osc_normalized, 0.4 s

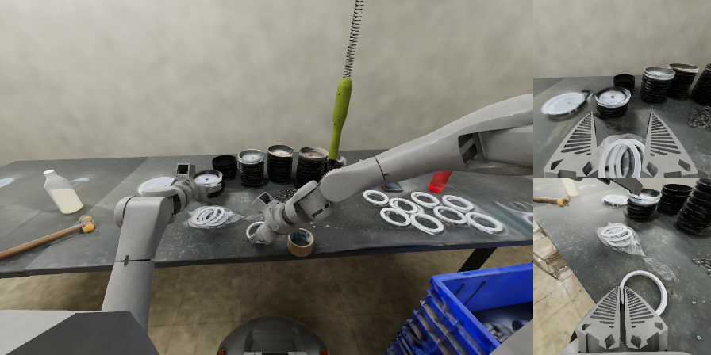R 270 77 27, 39 47 -79, 77 -64 0, 7. L 436 278 144, 91 0 -42, 0 -100 -1, 119. Base. Camera -232 24 567, 87 0 -50, 0 -100 -1

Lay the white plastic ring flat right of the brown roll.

[0.066, -0.180, 0.253, 0.001, 0.006, -0.062, 1.00, 0.000, 0.000, 0.000, 0.000, 0.000, 0.000, -0.98, 0.000, 0.000, 0.000]
